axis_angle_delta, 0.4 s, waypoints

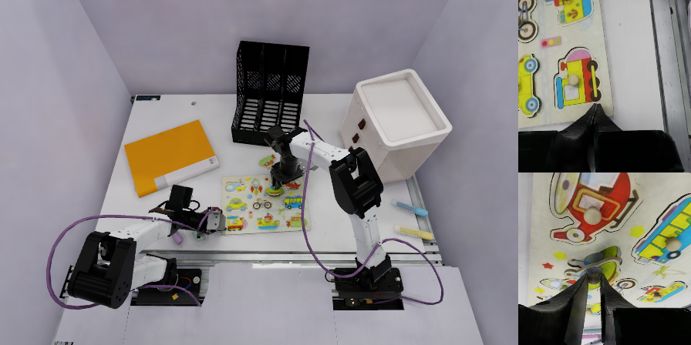R 317 -41 34, -1 0 -100, -90 -43 1, 12. L 162 142 25, 4 -85 -52, -99 4 -14, 0. Camera -169 9 957, 51 2 -86, 0 -100 -2

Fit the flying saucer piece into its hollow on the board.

right position: 0.1 -0.3 -0.6; rotation: 0.54 -0.74 0.40 0.3; gripper: 0.0
left position: -0.3 0.8 -0.9; rotation: 0.85 0.42 0.31 3.5
